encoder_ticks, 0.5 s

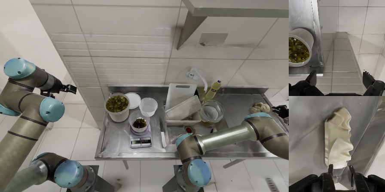R joints 9 -22 37 -110 -36 -19, 484 -1149 86, 81 8 -58, 48 47 74, 30. L joints 72 -126 113 -103 -82 -15, 371 390 415, 45 1 -89, 0 100 2, 88. Camera -130 -34 976, 65 -2 -76, -1 -100 2
2151,1797,2464,799,1639,1836,30,2871,613,3330,882,1116,1879,88

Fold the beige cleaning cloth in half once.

2155,1800,2484,774,1640,1843,30,2871,613,3330,882,1116,1879,88
